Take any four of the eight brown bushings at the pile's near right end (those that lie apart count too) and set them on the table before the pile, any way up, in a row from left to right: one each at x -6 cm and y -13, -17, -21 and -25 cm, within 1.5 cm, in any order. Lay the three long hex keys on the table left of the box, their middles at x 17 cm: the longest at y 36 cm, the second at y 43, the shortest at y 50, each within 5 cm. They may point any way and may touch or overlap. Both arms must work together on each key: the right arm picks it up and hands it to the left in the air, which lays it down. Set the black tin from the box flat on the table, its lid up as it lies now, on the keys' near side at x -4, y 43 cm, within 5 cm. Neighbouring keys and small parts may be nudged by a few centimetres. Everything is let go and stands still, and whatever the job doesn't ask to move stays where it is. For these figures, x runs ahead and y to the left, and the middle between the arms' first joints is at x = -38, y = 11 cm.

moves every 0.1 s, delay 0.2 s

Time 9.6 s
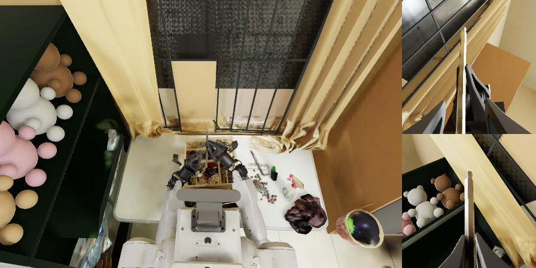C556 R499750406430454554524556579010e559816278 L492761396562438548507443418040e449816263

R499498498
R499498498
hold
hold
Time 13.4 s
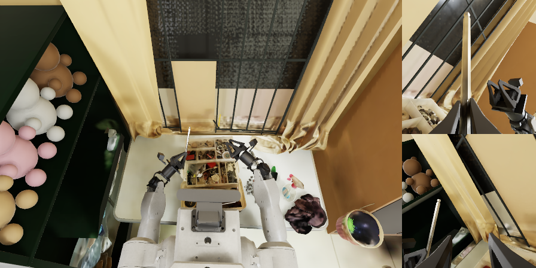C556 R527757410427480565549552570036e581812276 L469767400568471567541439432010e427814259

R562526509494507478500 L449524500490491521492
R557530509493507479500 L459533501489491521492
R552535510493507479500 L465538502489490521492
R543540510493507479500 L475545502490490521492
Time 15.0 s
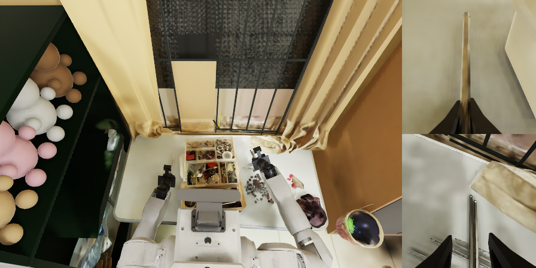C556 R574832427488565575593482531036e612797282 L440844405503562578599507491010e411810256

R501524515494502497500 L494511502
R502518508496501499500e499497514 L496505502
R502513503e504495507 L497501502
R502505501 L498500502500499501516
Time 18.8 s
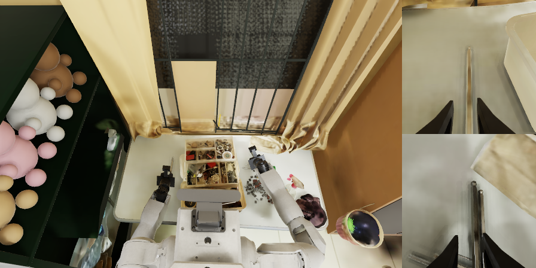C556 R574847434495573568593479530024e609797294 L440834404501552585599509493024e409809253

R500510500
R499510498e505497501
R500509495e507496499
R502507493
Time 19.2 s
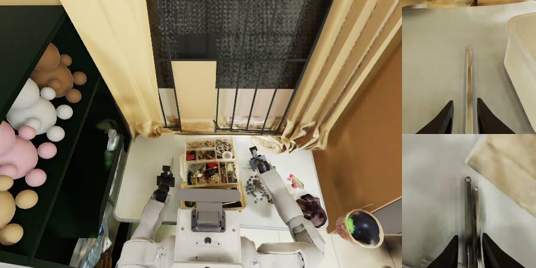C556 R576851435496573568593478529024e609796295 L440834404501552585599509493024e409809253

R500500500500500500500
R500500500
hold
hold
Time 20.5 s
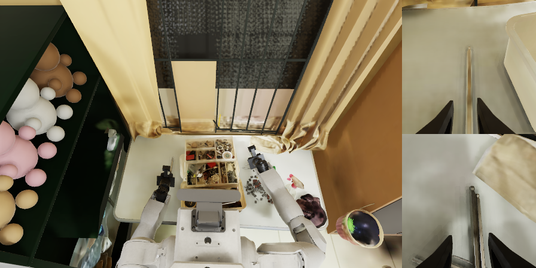C556 R572846434494573568593479530036e610796295 L440834404501552585599509493024e409809253

R506501503
R502504502
R501504501
R500502500e503497502
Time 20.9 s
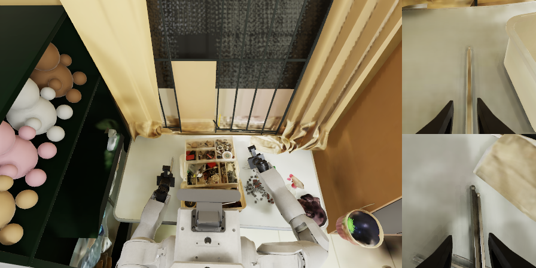C556 R573846434494573568593479530036e612794296 L440834404501552585599509493024e409809253

Re504497502
hold
R503498501
R502498501
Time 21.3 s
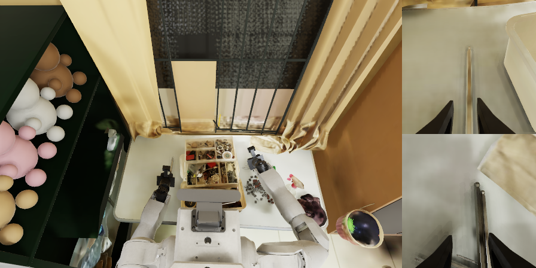C556 R572848434493574567593480531036e613793296 L440834404501552585599509493024e409809253

hold
hold
hold
R500500500500499500486
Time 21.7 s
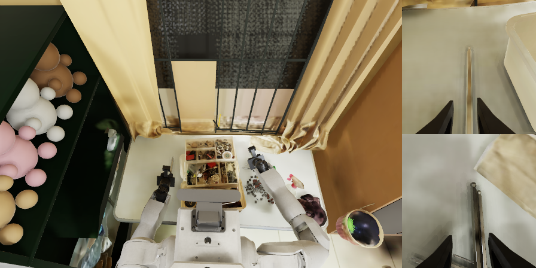C556 R573848434494573568593479531036e613793296 L440834404501552585599509493024e409809253

R500500500500499500486
R500500500500500500492
hold
R498501499
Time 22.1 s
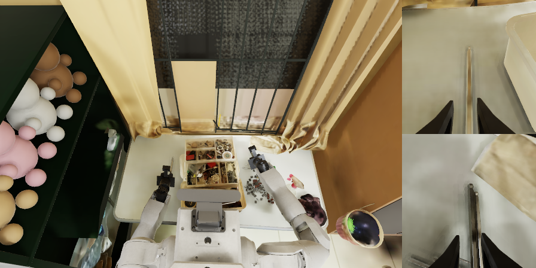C556 R574847434494573568593479530022e613793296 L440834404501552585599509493024e409809253

R498502499
R498504500
R499506501
R500508501
R500509500
R499510499e503497503
R499509498e504496502
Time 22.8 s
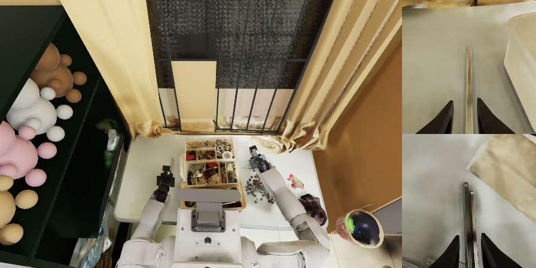C556 R575848435495573568593478530022e613793296 L440834404501552585599509493024e409809253

R502506496
R506507494
R504507495499500500489
R501505496499500500489
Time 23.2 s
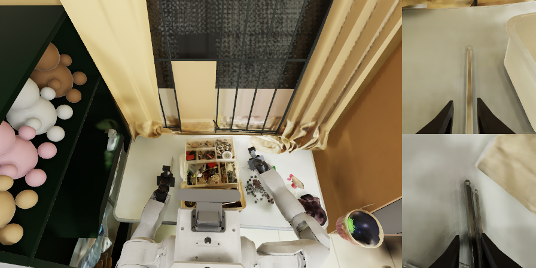C556 R574850435494572569593479531022e614792297 L440834404501552585599509493024e409809253

R499504497499500500491
R498503497
R498503497e505495503
R498503497e505495503
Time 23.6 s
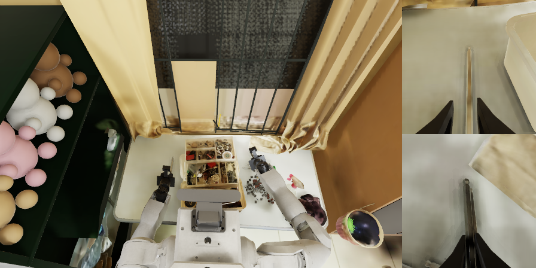C556 R575850435494572569593478530010e615792297 L440834404501552585599509493024e409809253

R499503497498499501490
R500503498499499500490
R499503499499499500491
R499503498499500500491
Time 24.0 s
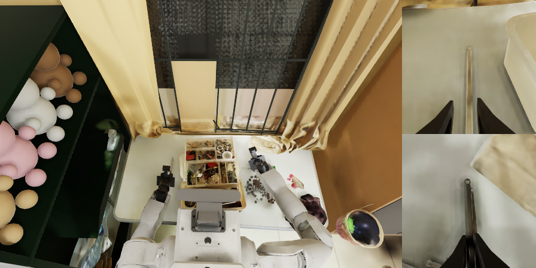C556 R575850435494572569593479530009e616791297 L440834404501552585599509493024e409809253

R497499500499500500491
R496495503
R497487502e506493506
R498480501e510490505
R499482502
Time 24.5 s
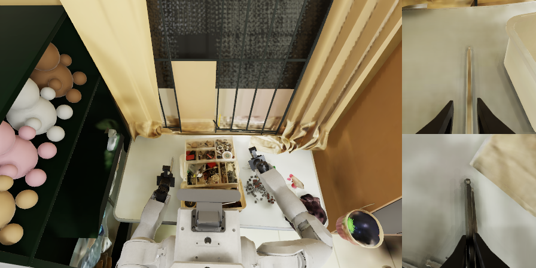C556 R574850435495573568593479530009e616790298 L440834404501552585599509493024e409809253

R505489504
R502497502
hold
hold
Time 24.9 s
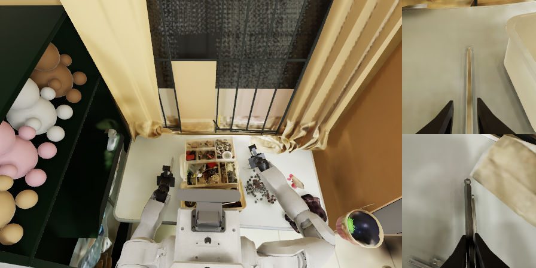C556 R573845435494573568593479531009e618788299 L440834404501552585599509493024e409809253

hold
R500492499 L500493499501502497517
R500484497 L500486499502503495517
R499463492502498507492 L500469497505506489510
R500444489504496513492 L501455496507509485500
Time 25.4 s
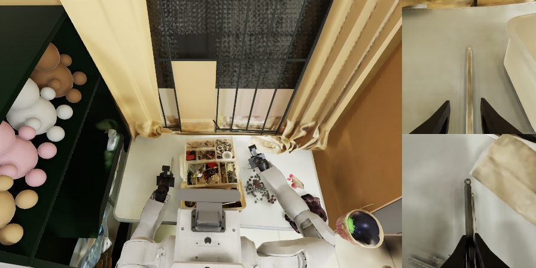C556 R573844434494573568593479531009e619787298 L439833404503552585599507492035e408808252

R504435484506494516492 L500447495508510483500
R505435481507494517492 L500446494508510482500
R501435479507494519492 L502445493509511481500
R499441476506493519492 L503445493509511481500
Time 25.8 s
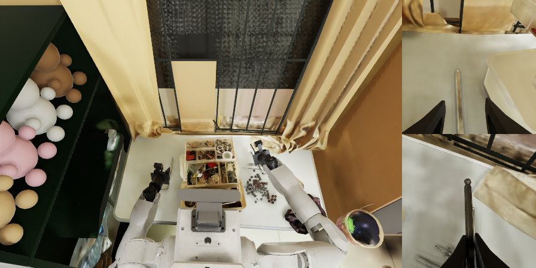C556 R573821431477566572594495535009e628781292 L439815403524541588597487480040e402806249

R498442477506493519492e525474475 L505449494508510481500e501500498
R498441478506493519492 L509450495508510481500
R491443480507493519492 L516454495509511480500
R484449480507493519492 L521458496509511480500
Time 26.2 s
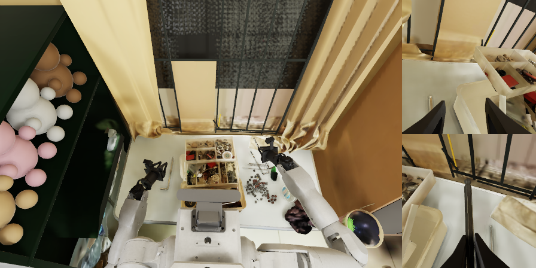C556 R573795423454548574588517543009e638772282 L439793400546521586586465463040e399804248

R473457481506493519492 L526463498509510481500
R463463481506493520492e486522490 L530464500509510480500
R453468483506493521492e474536495 L538470500509510480500
R445471485506493523492 L543475500509510480500
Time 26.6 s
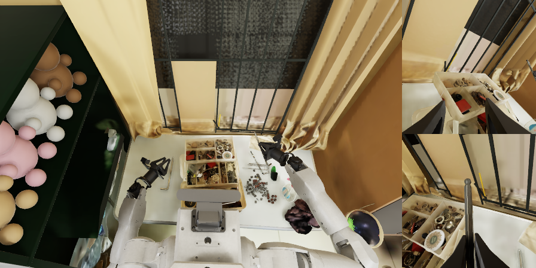C556 R566774417438527574578533554009e640769277 L448778397562496579567449446040e404806250

R439476487506493522492 L548479500509511479500
R460483492505496514492 L529487501506506487500
R461480494506496513492 L530487502505505488500e531510513
R474485497505497509492 L518490502504503492500e522507509
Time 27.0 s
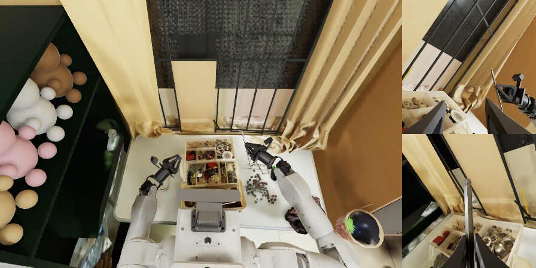C556 R546766412428504569562548562009e630783276 L465770396568471567542441431040e414811255

R464482495505496512492e467528507 L531489501505506488500
R470486495504497510492e471524504 L522491501504505491500
R458482493505496515492e462529507 L529489502505506489500
R465484493504496512492 L519491501504504492500
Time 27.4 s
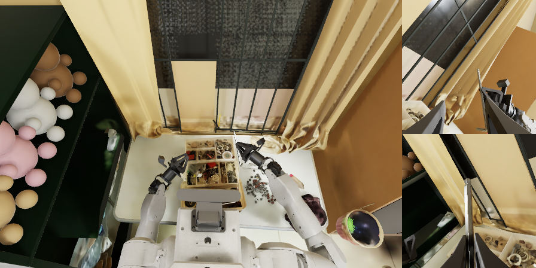C556 R535762410426491566553551567009e621791279 L475767396568459561530440426040e424814258

R461482493505496513492 L524490501504505491500
R474485496504497510492 L513493501503503494500
R468482495505497512492 L519492501504504492500
R473487495504497510492 L514493500503502494500
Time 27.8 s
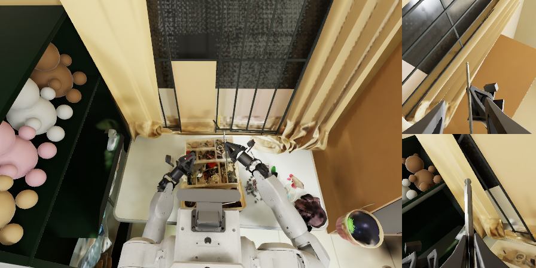C556 R520757408425476562542555572009e609799281 L483764396566448554518441422040e430815261

R468486495504497511492e463518506 L516493501502503494500
R464485494504496512492e458518506 L516492500503503494500
R467484495505497512492 L510493501503502495500
R471486495504497511492 L505495501
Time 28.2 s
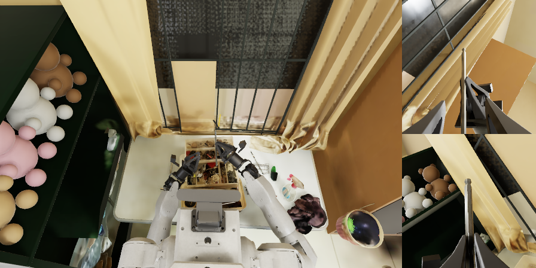C556 R508753406426463557531556576009e598805283 L489763395564442550511442419040e435816263

R486491497502498506492 L501496500
R498494500 L500497500
R502496501 L500498500
R501497500 L500498500
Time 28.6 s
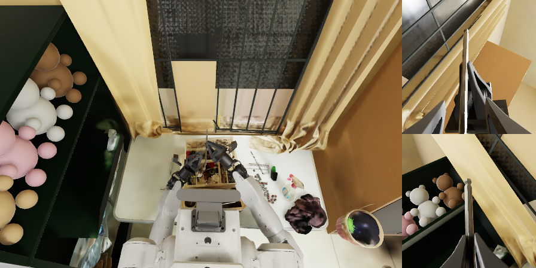C556 R498750405429453553522557579008e587809285 L491762396563439548508443418040e437816264

R501497500
R501497500
R501497499
R501497499
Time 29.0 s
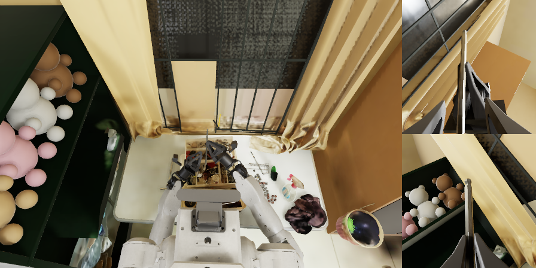C556 R499750405429453553522557579008e587809285 L491762396563439548508443418040e437816264

R501497499
R501497499
R501497499
R501497499
R500498499
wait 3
L504500501
L508500502
L514499504
L518499504
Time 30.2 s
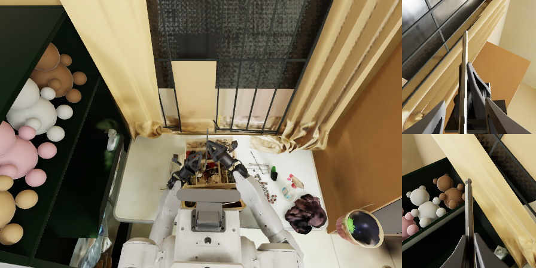C556 R499749405429453553522556580008e587809285 L492762396562438548507443418040e438816265

L516499504
L512499503
L506500502499500501461
L502500502499500501461
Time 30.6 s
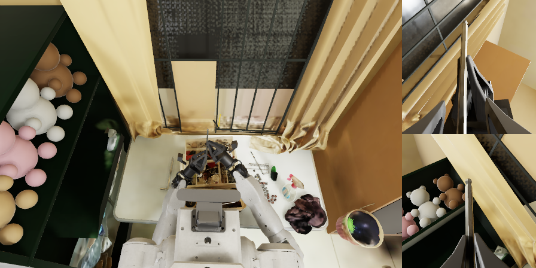C556 R499749405429453553522556580008e587809285 L498761397562438547507444418040e440817267

L500500501500500500476
L500500500500500500494
L500500500500500500494
L501500500500500501494
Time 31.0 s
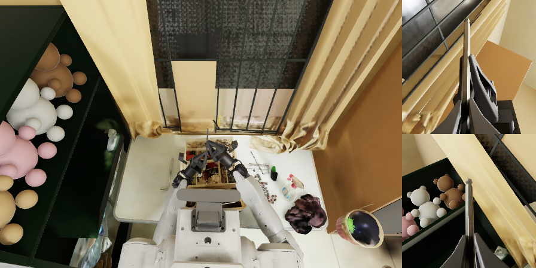C556 R499749405429453553522556580008e587809285 L498761397562438548507443418008e441817267

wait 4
R500500501500501500519
R500500501500501500519
R500500500500500500515
hold
hold
hold
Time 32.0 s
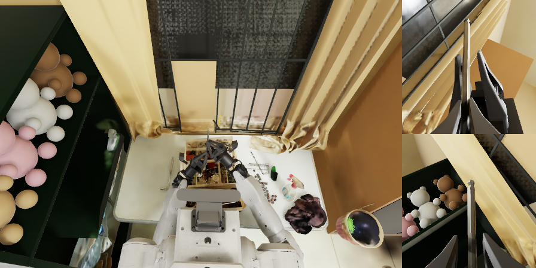C556 R499749405430452553522556580025e587809285 L499762397563439548508443418008e441817267

hold
R508503502499501497500 L492501500498498502494
R516506503499502495500 L484503500497497504494
R536513506497504488500 L465507500495494510494
R551520509495506483500 L451513500491492515494
R563525509494506480500 L441515499490490519494
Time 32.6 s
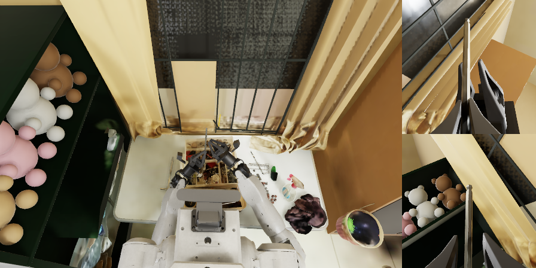C556 R503749406429456554526555579025e591808285 L495761398564443552513441420008e438816266

R565527509494506479500 L440513497490490520494
R564527508494506478500e546473483 L442513497490490520494
R566527508494507478500e543472482 L442513497490490519494e466490482
R565527509494508479500 L444516498489490519494e470490484
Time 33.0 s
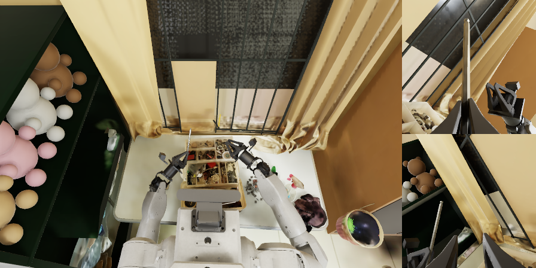C556 R527756410425479563546552572025e610799280 L471766400566468568539437433008e423814260

R561530508493506479500 L444517498489490519494
R559533509493506479500 L451521498489490519494
R557534512494507479500 L455526499490490520494
R546540512494507479500e519480496 L462534500490490519494
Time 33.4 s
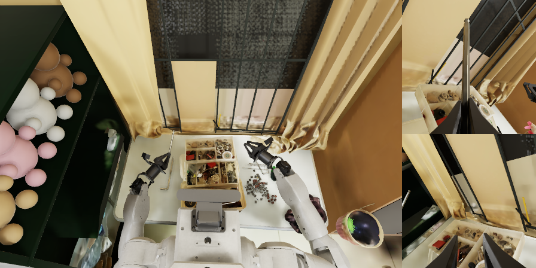C556 R551765413429504571566541563025e626787275 L447772401559496580564442450008e411810255

R538544512493507479500e512487500 L468540500489490519494
R528550513494507480500 L474547500488490519494
R521555514494507480500 L479552500489490519494
R514558517494507480500 L487558500489490518494e489494494
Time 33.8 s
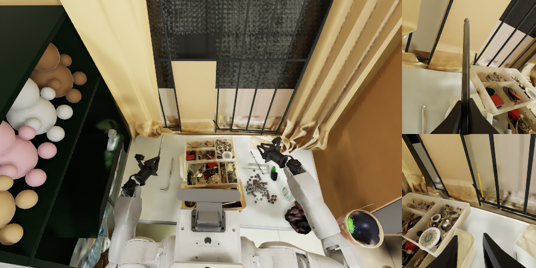C556 R569781417442530576581524553025e633779274 L432785402543523587585457469008e402806251

R509557520495507481500 L490563500489489518494e493496497
R504558520496507481500 L490563501489490519494
R502560520495507482500 L489561502490490519494
R499559519494506483500e472523522 L489560503490490517494
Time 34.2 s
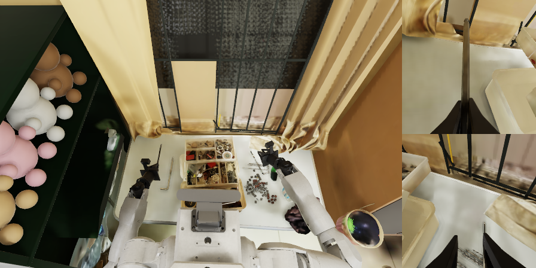C556 R575807423462551577590503543025e632780279 L427809402521545587597479488008e400805250

R500555521494506484500e470523524 L491556504491490516494
R498546520493505489500 L494549503493492513494
R496540519491503493500 L496542503495494509494
R499531517492502495500 L497531503498497504494
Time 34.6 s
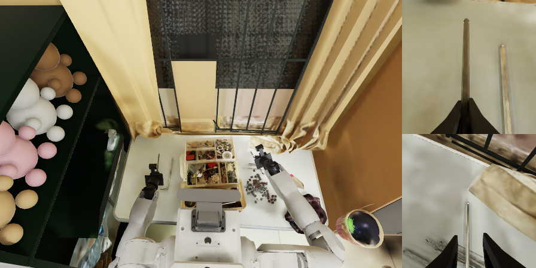C556 R575831430482565574592484536025e623788288 L423834403496559580600503503008e403807252

R501524516494502496500 L496523503e498500504
R500516509497501499500 L498515501e495498502
R500511504 L497511501
R501507500 L497505501500500501518
